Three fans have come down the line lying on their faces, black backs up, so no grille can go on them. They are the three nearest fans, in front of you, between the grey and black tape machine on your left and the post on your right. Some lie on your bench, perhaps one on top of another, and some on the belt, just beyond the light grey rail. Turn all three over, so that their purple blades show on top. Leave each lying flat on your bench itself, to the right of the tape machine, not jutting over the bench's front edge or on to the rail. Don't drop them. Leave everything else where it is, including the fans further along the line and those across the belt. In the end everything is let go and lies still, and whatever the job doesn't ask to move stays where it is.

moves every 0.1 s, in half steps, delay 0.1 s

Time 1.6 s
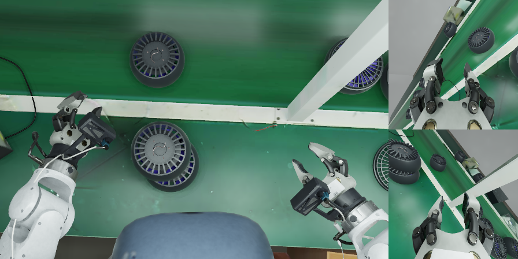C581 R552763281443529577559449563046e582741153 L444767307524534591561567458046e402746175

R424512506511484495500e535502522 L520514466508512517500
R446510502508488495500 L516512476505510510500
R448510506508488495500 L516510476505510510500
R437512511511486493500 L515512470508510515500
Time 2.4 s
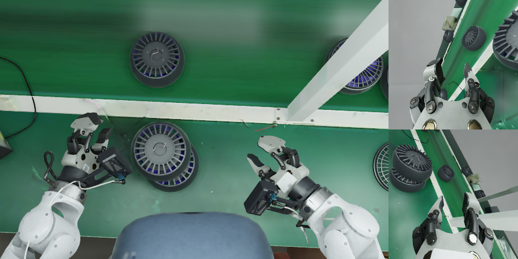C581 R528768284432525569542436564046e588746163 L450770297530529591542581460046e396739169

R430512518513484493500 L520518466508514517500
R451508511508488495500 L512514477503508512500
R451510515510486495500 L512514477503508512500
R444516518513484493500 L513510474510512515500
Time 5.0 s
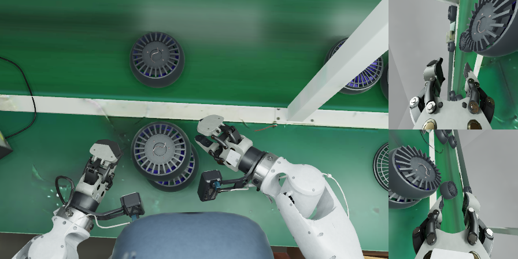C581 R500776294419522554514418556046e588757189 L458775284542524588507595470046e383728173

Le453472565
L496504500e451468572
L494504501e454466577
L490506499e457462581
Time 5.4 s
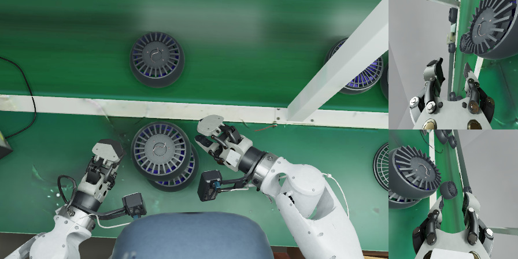C581 R500776294419522554514418556046e588757189 L459774284543524587508595471046e377725183

L488506499e459460585
L488508499e465458586
L484506500e471458588
L480508500e475454587
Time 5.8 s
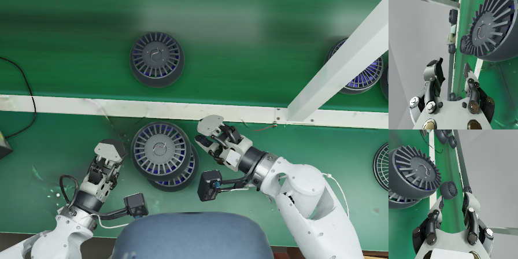C581 R500776294419522554514418556046e588757189 L461774284544523587508595471046e372721195

L480508500e480452595
L480506500e483450604
L482506500e487444618
L476508501498496504500e489448604
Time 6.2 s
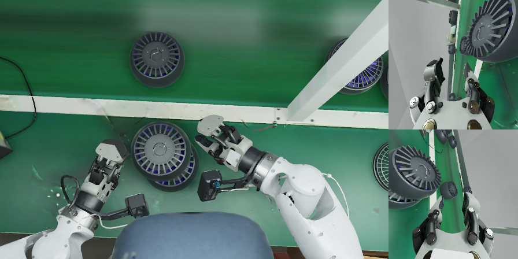C581 R500776294419522554514418556046e588757189 L462774284544523587508595471046e370718202

L470510501497496506500e490448590
L464510502497494506500e490450576
L460510502497492508500e491454563
L456510505497492508500
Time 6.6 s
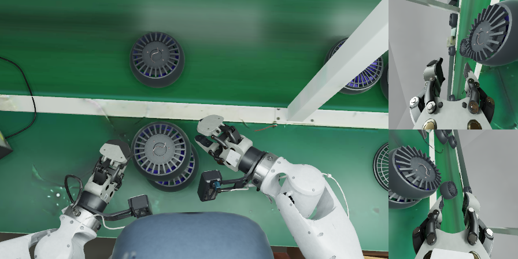C581 R500776294419522554514418556046e588757189 L463774283546523586508595470046e370717209

L456510505497492506500
L462510502498492504500e494470533
L466508502498492504500e496472533
L464510504499492506500
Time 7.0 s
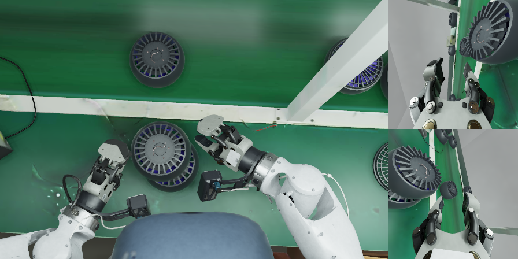C581 R500776294419522554514418556046e588757189 L463774283545523586508595470046e370715212

L464508504498492504500
L462510502496492504500
L472508501498494504500
L486504500
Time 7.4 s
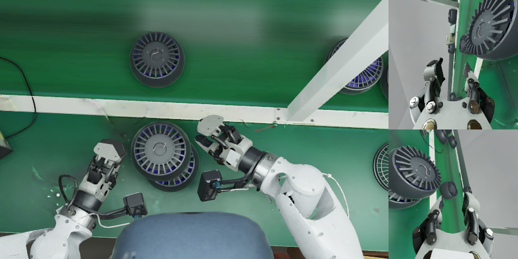C581 R500776294419522554514418556046e588757189 L459774284543524587507595470046e369713214

L492504497
L494504499
L496502498
hold
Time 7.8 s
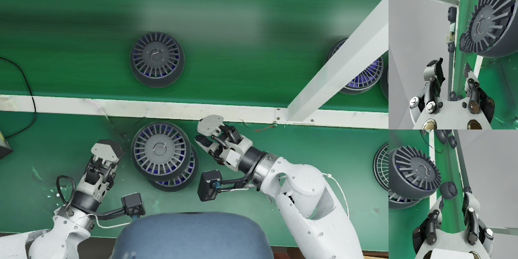C581 R500776294419522554514418556046e589756190 L458775284542525587506595470046e369712215

Re526490517
Re550478533
R502504498e559470540
R502504498e557466544
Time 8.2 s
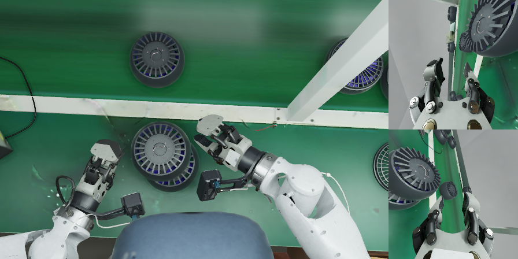C581 R500775294418522554515418555046e594754194 L458775284542525587506595470046e369712215

R504502500e560462550
R506506501e562456556
R508506501e561450560
R510508501e557446562
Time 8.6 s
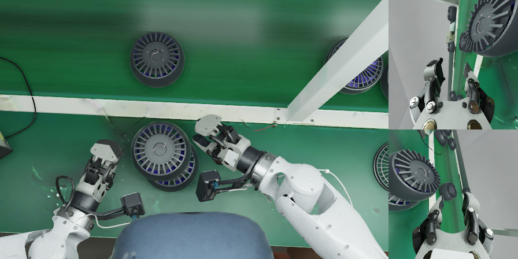C581 R499775294418521553514418555046e601749200 L458775284542525587506595470046e369712215

R512510501e553442565
R512508503e550440567
R515510504e544438568
R517510504e538436568
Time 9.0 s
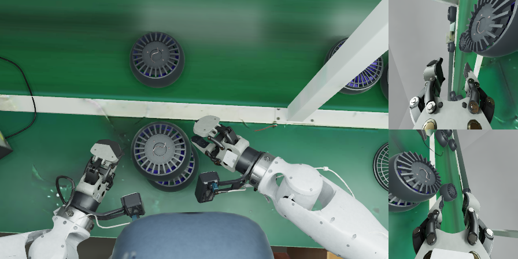C581 R498774293417521552514418555046e609740211 L458775284542525587506595470046e369712215

R517510504e532434569
R517510506e528430573
R517508506e523424580
R517508506e517418587
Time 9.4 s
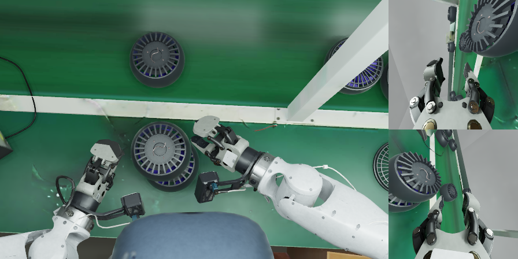C581 R497774293417521552514418555046e612733220 L458775284542525587506595470046e369712215

R521510508e514410593
R527514509498506496500e509400598
R534516512497506494500e503392604
R538518514497508494500e496384609
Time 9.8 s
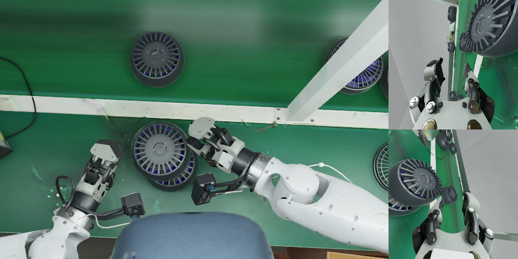C581 R495773292415519550514418555046e613728228 L458775284542525587506595470046e369712215

R542520518499510492500e495392599
R549522521499510492500e497402581
R555524524499512490500e499414564
R557524526499514490500e501426548
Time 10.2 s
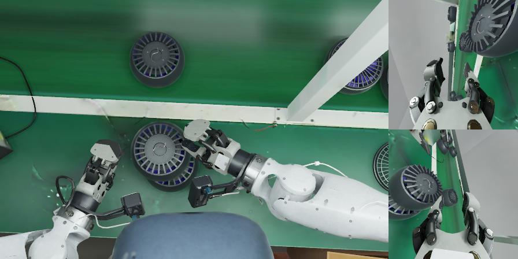C581 R493773290414518548514418556046e612722236 L458775284542525587506595470046e369712215

R557522528499514490500
R555520526499514490500
R553520524497514494500e507462511
R551520521495514494500e507466511
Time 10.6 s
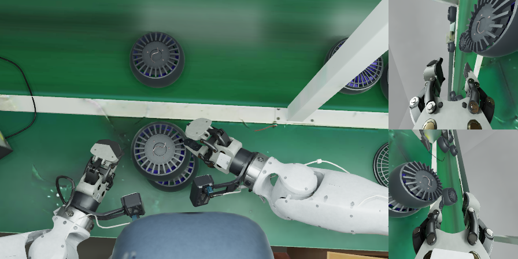C581 R494773291415519548513418555046e611718240 L458775284542525587506595470046e369712215

R549518523497512492500
R549516525497514494500
R549518525497514494500
R535520510497508494500
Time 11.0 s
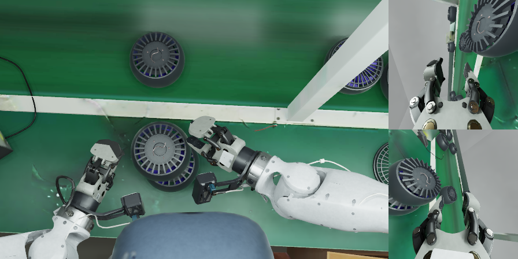C581 R497773294417520551514418555046e611716241 L458775284542525587506595470046e369712215

R522518502498506496500
R514512500
R508506499
R504504500
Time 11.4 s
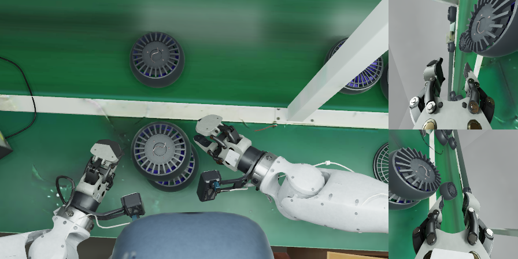C581 R500776294418522553514418555046e612714241 L458775284542525587506595470046e369712215

hold
hold
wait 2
R500530500 L504530502
R500560500 L508560503
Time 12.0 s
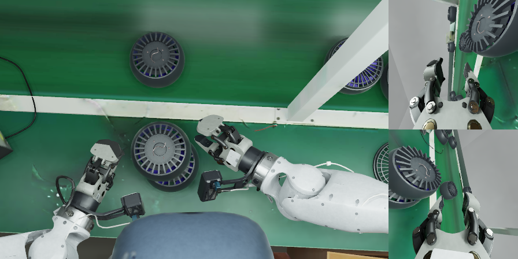C581 R500777294418521554515418555046e611716241 L458776284542524588507595471046e370714215

R502576496 L512576501
R497570494 L510570499
R493564495 L508564499
R493538495 L504540498
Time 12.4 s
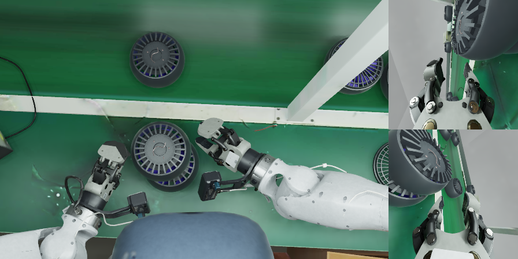C581 R500789294418522554514418555046e607721243 L460788285542524588507595470046e374721217

R493524495 L506524497
R494520497 L508522499
R487514495 L514516500
R483504496 L518508500
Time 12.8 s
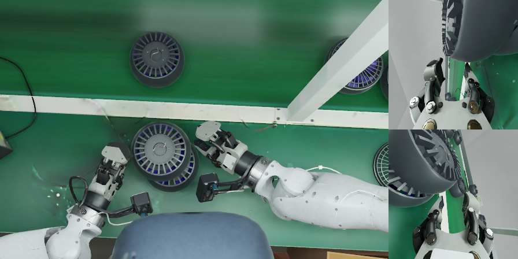C581 R499795293418522553514418555046e604724244 L461794285542525588506595470046e376725219

R479498496 L520502502
R475496493 L526498503
R475492489 L524492501
R476486484500494502500 L524486499
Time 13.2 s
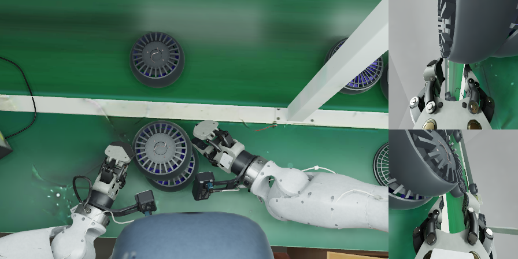C581 R498795295420523556514418555045e603725244 L462795285540526588505595470046e377726219

R478468482498492504500 L524466497500504496500
R478452482498492504500 L524448497501504494500
R480460484500494504500 L524456501503506494500
R480478484500494504500 L524474501503506494500
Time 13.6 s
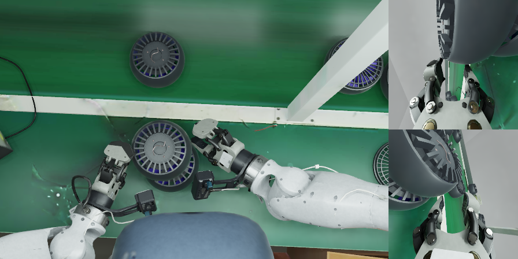C581 R498791295420524556514418555044e605723244 L462791285539527588505595468046e376724219

R480488482500494504500 L524482499503506494500
R480490482500494504500 L524482497503504494500
R480490482500494504500 L524482497504504496500
R480490482500492504500 L524484497502504496500
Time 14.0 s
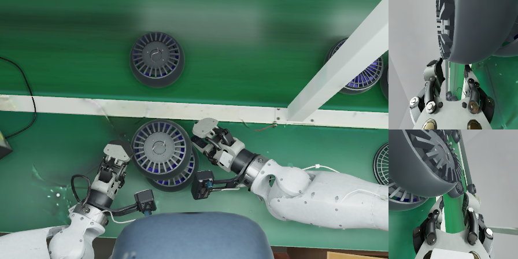C581 R498790295420523556514418555044e605722244 L462790285539527588505595469046e376724219

R480490482498494504500 L524486499501506494500
R480492484498494502500 L524484499503506494500
R480492482500494502500 L522482500503506494500
R478490482500492504500 L522484500503504494500
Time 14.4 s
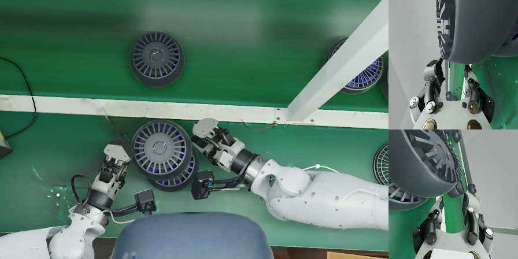C581 R498790295420524556514418555044e605722244 L462790285540527588505595468046e376724219

R478490482500492504500 L522484500504504496500
R480490482500494504500 L522484500504504496500
R480492484498494504500 L524486499501504494500
R480492484498494504500 L524486499501504494500
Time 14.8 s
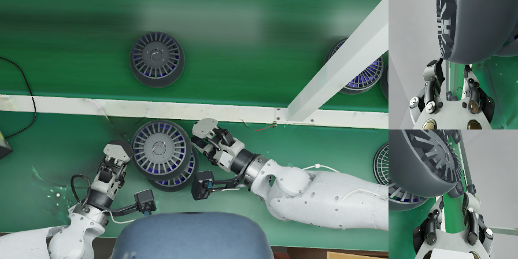C581 R498790295420523555514418555044e605722244 L462790285539527588505595469046e376724219

R480492484500494502500 L524486497503506494500
R480490484500494502500 L524484497503506494500
R480490484500494504500 L524486497504504496500
R480490482500494504500 L522486498502504496500
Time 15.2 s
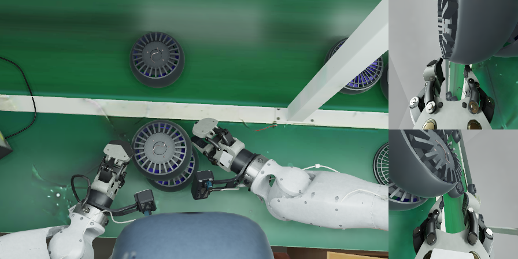C581 R498790295420524556514418555044e605722244 L462790285540527588505595469046e376724219

R480490482500494504500 L522488498502504496500
R480490484498494504500 L522486500502506496500
R480492484498494504500 L522486500504506496500
R480490482500492504500 L522486500503504494500
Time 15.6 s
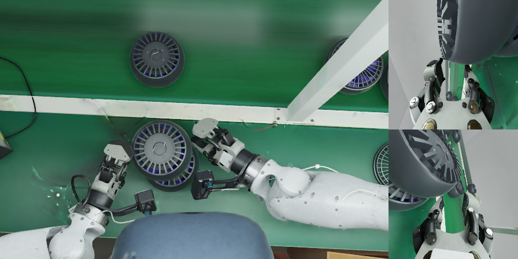C581 R498790295420524556514418555044e605722244 L462790285540527588505595469046e376724219

R480490482500492504500 L522486498503504494500
R480492484500494504500 L524486497502504496500
R480492484500494502500 L524486497502504496500
R480490486500494502500 L524484499503504494500
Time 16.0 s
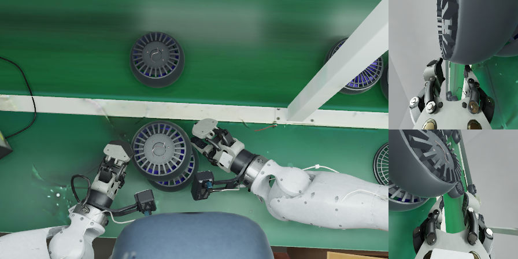C581 R498790295420523555514418555044e605722244 L462790285539527588504595469046e376724219

R480490486500494504500 L524486499503506494500
R480492484500494504500 L524486499502506496500
R480492484498494504500 L522486500502504496500
R480490484498494504500 L522484500503504494500
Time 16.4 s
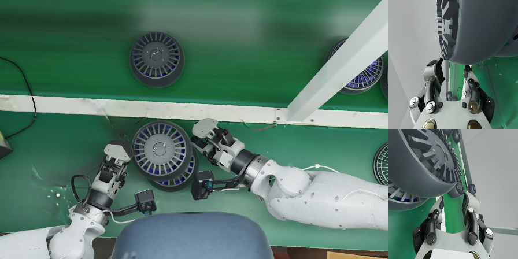C581 R498790295420523556514418555044e605722244 L462790285539527588504595468046e376724219

R480490484500494504500 L522484500503504494500
R480490484500494504500 L522486498504504496500
R480490484500494504500 L522486498502506496500
R480490484500494502500 L522488498502506496500
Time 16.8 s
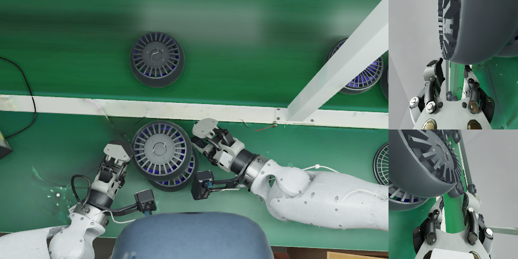C581 R498790295420523556514418555044e605722244 L462790285539527588505595469046e376724219

R480490484500494502500 L522486500503504494500
R480490484500494504500 L522486500503504494500
R480492484500492504500 L522488498502504496500
R480492482500492504500 L522486498502504496500
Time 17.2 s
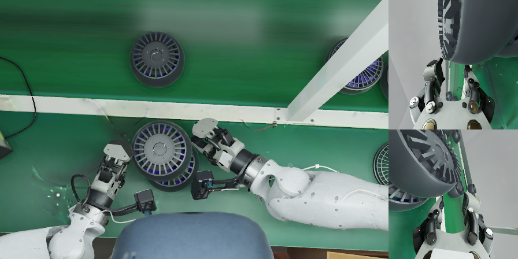C581 R498790295420523555514418555044e605722244 L462790285540527588505595469046e376724219

R480492484498494502500 L522486498502504496500
R482492484498494502500 L522486498504504496500
R480490484500494504500 L522486500503504494500
R482492484500494504500 L522486500501504494500
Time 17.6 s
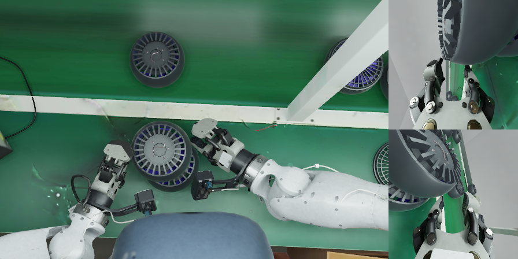C581 R498790295420524555514418555044e605722245 L462790285539527588505595469046e376724219

R482492484500494504500 L524488497502506496500
R482492486500494504500 L524486497504506496500
R482492486500494504500 L522486500503506494500
R482492484500494502500 L522486500501504494500
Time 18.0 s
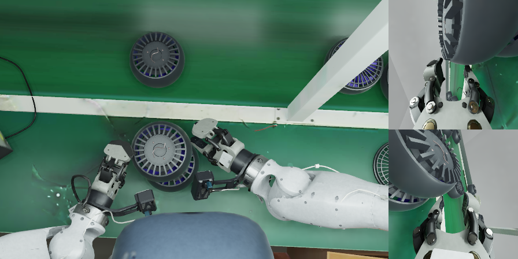C581 R498790295420523555514418555044e605722244 L462790285540527588505595469046e376724219

R480490484498494504500 L522488498502504496500
R480490484498494504500 L520486500502504496500
R480490484500494504500 L522486500504504496500
R482490484500494502500 L522486500504504496500
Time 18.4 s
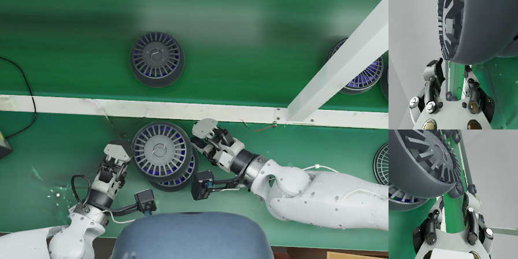C581 R498790295420523555514418555044e605722244 L462790285539527588505595469046e376724219

R482492486500494502500 L522486498502504496500
R482492486500494504500 L522486498501504494500
R482492484500494504500 L522486498501504494500
R482492484500494504500 L522486498504506496500
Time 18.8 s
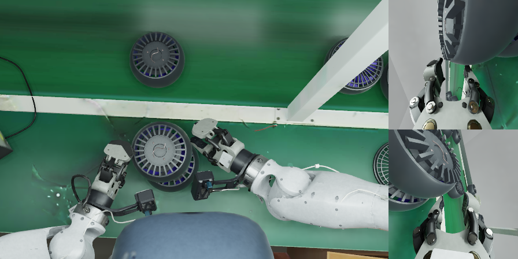C581 R498790295420523555514418555044e605722244 L462790285539527588505595469046e376724219

R480492486500494502500 L522486498504506496500
R480492486500494502500 L522488498502506496500
R480490484500494504500 L520488498502504496500
R480490484498494504500 L520488500502504496500
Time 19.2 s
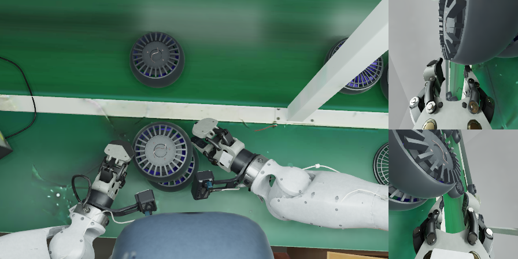C581 R498790295420523555514418555044e605722244 L462790285540527588505595469046e376724219

R480490484498494504500 L520488500504504496500
R480490484500494504500 L520486498504504496500
R480490484500494504500 L520486498501504494500
R480490484500494504500 L520488498501504494500
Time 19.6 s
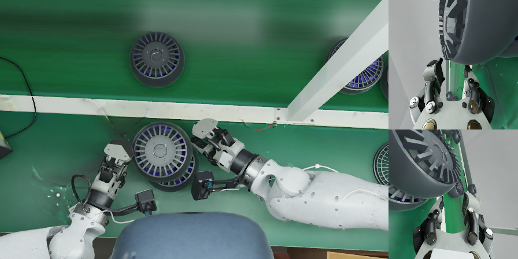C581 R498790295420523555514418555044e605722244 L462790285540527588505595469046e375724219

R480490486500494504500 L520488498502504496500
R480490486500494504500 L520488498502504496500
R486486485490494505500 L520482498495508489500
R493482487481496506500 L520476498486510481500
R506474483477498507500 L532468499483512478500
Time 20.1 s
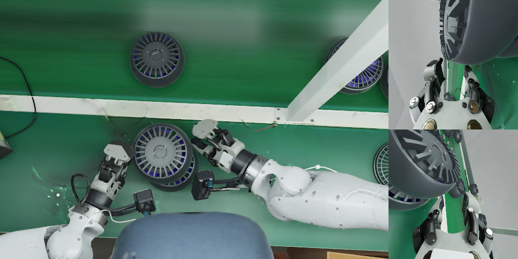C581 R498790294420526554514421560044e606721244 L462790285542530586508593464046e375722219

R516472478475500507500 L544468495481512476500
R529474473471502507500 L555468490479512474500
R537472468469504509500 L563466487477514474500
R546474465469506509500 L572466482475514475500
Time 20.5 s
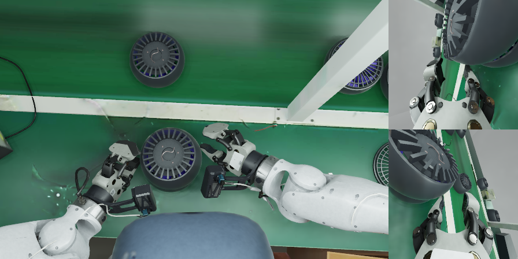C581 R506788291421536550520438576044e614715238 L469788283553538576519581445046e373718220

R550476462469506507500 L576466482475512473500
R529482475483502506500 L557472488488510481500
R529484473485504506500 L559474488488510483500
R542488461475506507500 L570480478478510480500
